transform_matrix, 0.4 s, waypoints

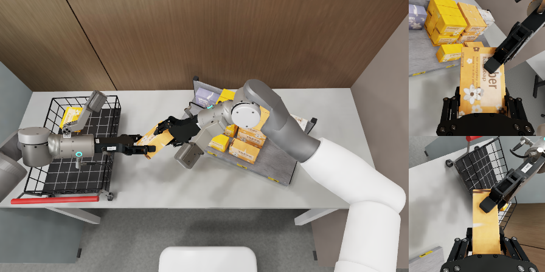R 448 110 269, 1 83 -56, 34 53 78, 35. L 434 152 256, 22 -88 -42, -70 -44 56, 58. Camera 139 -25 879, 45 3 -89, 0 -100 -3
right matrix: -0.940 0.340 0.008 0.448 0.198 0.527 0.826 0.110 0.277 0.779 -0.563 0.269; gripper: 0.035
left matrix: 0.678 -0.702 0.218 0.434 -0.175 -0.443 -0.879 0.152 0.714 0.558 -0.423 0.256; gripper: 0.058

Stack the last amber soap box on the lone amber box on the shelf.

right matrix: -0.941 0.339 0.010 0.447 0.198 0.523 0.829 0.110 0.276 0.782 -0.559 0.269; gripper: 0.001
left matrix: 0.678 -0.703 0.215 0.434 -0.180 -0.442 -0.879 0.151 0.712 0.557 -0.426 0.256; gripper: 0.024
